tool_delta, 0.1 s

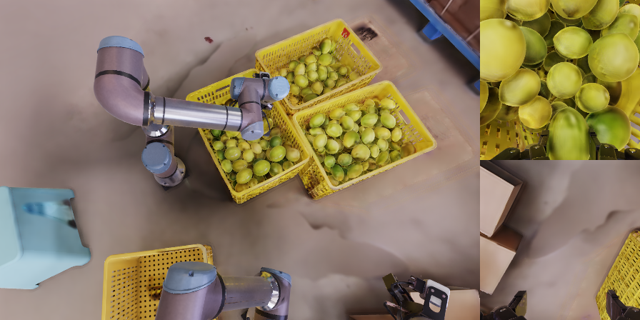R 438 729 -125, 39 87 29, -57 -2 82, 88. L 63 969 616, -22 89 40, -81 -39 44, 46. Camera 1158, 0 95 32, 100 0 0

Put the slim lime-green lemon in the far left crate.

L499507462500500500459
